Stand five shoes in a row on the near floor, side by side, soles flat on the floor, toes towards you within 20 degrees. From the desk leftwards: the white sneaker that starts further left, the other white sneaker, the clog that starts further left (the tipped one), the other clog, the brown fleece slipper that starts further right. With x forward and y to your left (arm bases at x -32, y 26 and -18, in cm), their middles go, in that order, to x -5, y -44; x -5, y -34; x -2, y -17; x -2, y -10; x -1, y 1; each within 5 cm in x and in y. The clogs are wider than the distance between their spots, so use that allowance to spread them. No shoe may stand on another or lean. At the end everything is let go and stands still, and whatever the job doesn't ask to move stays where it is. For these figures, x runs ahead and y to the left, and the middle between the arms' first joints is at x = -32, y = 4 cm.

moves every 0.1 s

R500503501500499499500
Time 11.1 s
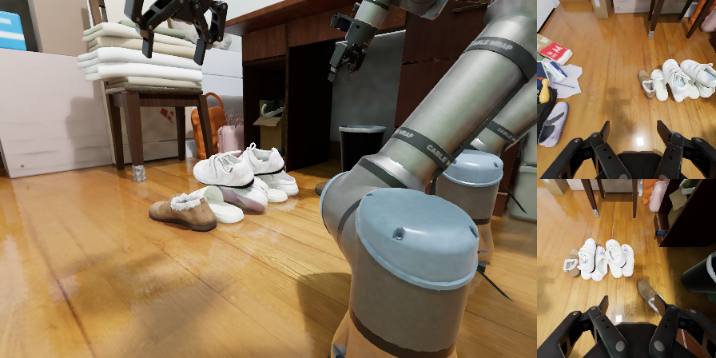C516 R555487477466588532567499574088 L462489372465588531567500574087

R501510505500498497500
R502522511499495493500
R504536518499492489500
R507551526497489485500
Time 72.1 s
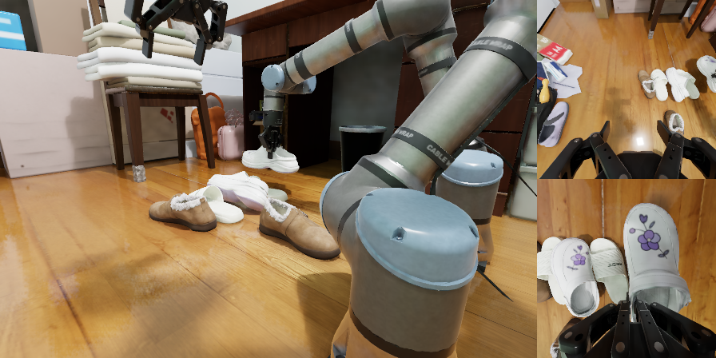C516 R504551510495600495566506575009 L462489372465588531567500574087

R500455500
R500470500
R500481500
R500488501
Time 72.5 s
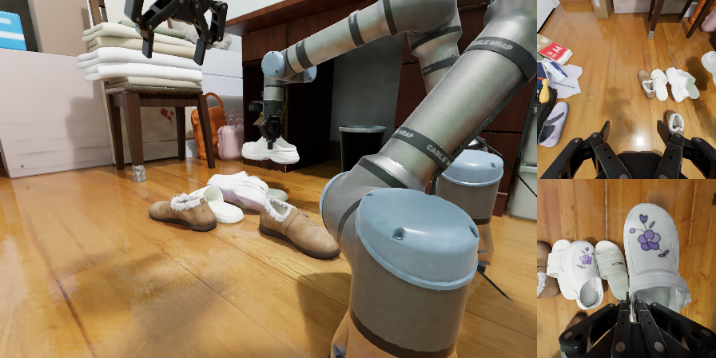C516 R504543510495600495566506575009 L462489372465588531567500574087

R500492501
R500495501
R500497500
hold
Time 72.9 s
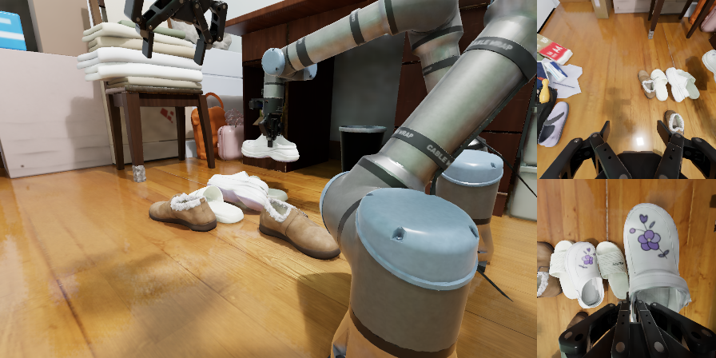C516 R504541510495600496566507575009 L462489372465588531567500574087

hold
hold
hold
R500502500
R500502500
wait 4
R500500498500497500491
R501500494500494500491
R502499490500490500491
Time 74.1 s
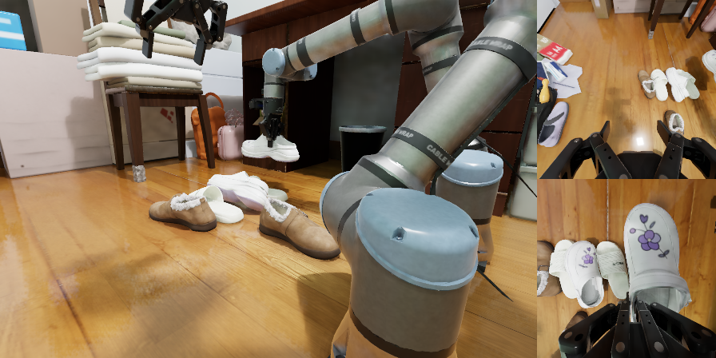C516 R504542510495600496564507576009 L462489372465588531567500574087

R502497485501485500491
R503495480501481500491
R504494476501477500491
R506494472502473500491
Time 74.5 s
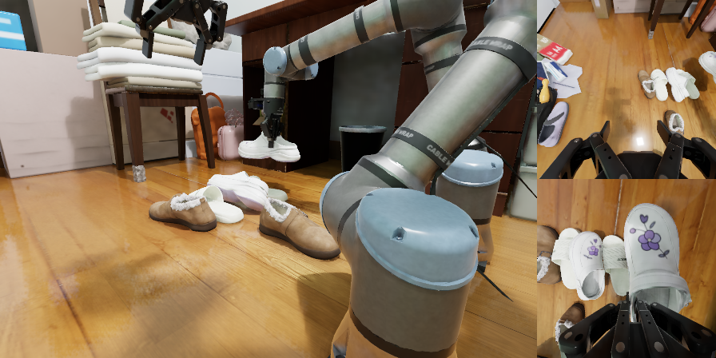C516 R505541506496600496552506585009 L462489372465588531567500574087

R507494468502469500491
R509494465502465500491
R510494462502462500491
R512494460502458500491
